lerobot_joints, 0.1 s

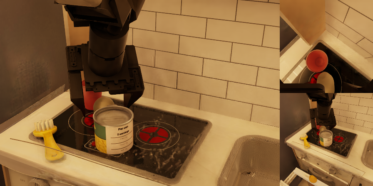R joints 4 105 74 -28 -21 -29, 414 70 23, 45 39 -81, 64 -77 -2, 74. Camera -80 -247 345, 80 40 -44, 45 -90 0
{"j1.pos": 4.3, "j2.pos": 105.4, "j3.pos": 73.7, "j4.pos": -28.2, "j5.pos": -20.6, "j6.pos": -29.5, "grip.pos": 99}

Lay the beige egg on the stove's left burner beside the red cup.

{"j1.pos": 1.3, "j2.pos": 95.5, "j3.pos": 70.9, "j4.pos": -32.7, "j5.pos": -24.3, "j6.pos": -31.8, "grip.pos": 100}
